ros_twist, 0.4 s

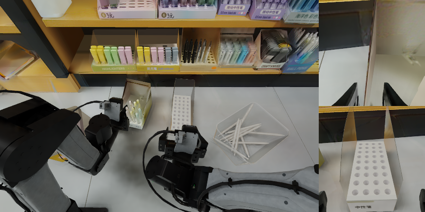R 246 -58 92, 96 -12 -27, -12 -99 1, 98. L 372 168 55, 95 -16 -25, -17 -99 -1, 27. Camera 25 20 581, 56 0 -83, 0 -100 0

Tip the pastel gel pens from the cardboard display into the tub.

right_twist: {linear: {x: 0.000, y: 0.000, z: 0.000}, angular: {x: 0.00, y: 0.00, z: 0.00}}
right_gripper: {position: 0.098}
left_twist: {linear: {x: -0.002, y: 0.000, z: 0.000}, angular: {x: 0.01, y: 0.01, z: 0.00}}
left_gripper: {position: 0.026}
